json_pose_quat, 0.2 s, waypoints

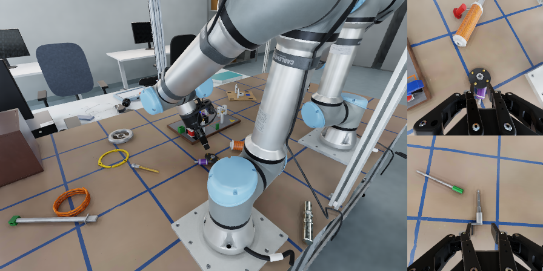R 377 -479 80, -7 -27 -96, -99 -9 10, 45. L 305 206 88, -24 -29 -93, -91 41 10, 31. Camera -235 641 579, 66 -52 -54, -63 -78 -1
{"right": {"position": [0.377, -0.479, 0.080], "rotation": [0.125, 0.735, -0.664, 0.065], "gripper": 0.045}, "left": {"position": [0.305, 0.206, 0.088], "rotation": [0.183, 0.540, -0.820, 0.057], "gripper": 0.031}}

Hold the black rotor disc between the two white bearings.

{"right": {"gripper": 0.044}, "left": {"position": [0.302, 0.206, 0.083], "rotation": [0.185, 0.536, -0.822, 0.058]}}
